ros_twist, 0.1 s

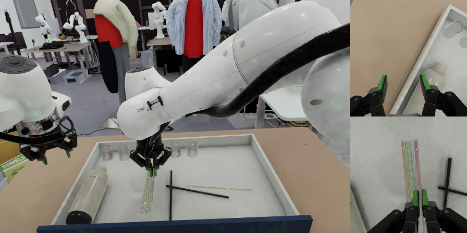R 496 61 65, 3 1 -100, 6 -100 -1, 4. L 469 341 158, 37 20 -91, 49 -87 0, 55. Camera -97 -48 556, 89 4 -45, 1 -100 -7

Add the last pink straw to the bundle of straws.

right_twist: {linear: {x: -0.011, y: 0.072, z: -0.024}, angular: {x: 0.01, y: -0.02, z: -0.16}}
right_gripper: {position: 0.000}
left_twist: {linear: {x: 0.000, y: 0.000, z: 0.000}, angular: {x: 0.00, y: 0.00, z: 0.00}}
left_gripper: {position: 0.055}
